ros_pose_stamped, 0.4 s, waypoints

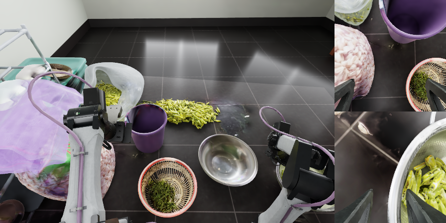R 326 -458 69, 14 -55 -83, -80 -55 23, 43. L 278 270 306, 47 -2 -88, -1 -100 2, 90. Camera -104 69 820, 70 2 -71, 2 -100 -1
right_pose: {position: {x: 0.3255, y: -0.4578, z: 0.0695}, orientation: {x: 0.861, y: -0.414, z: 0.189, w: 0.227}}
right_gripper: {position: 0.0429}
left_pose: {position: {x: 0.2785, y: 0.2697, z: 0.3064}, orientation: {x: 0.971, y: -0.003, z: 0.241, w: 0.009}}
left_gripper: {position: 0.0896}

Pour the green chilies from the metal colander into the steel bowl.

right_pose: {position: {x: 0.3243, y: -0.4609, z: 0.0614}, orientation: {x: 0.864, y: -0.412, z: 0.189, w: 0.220}}
right_gripper: {position: 0.0419}
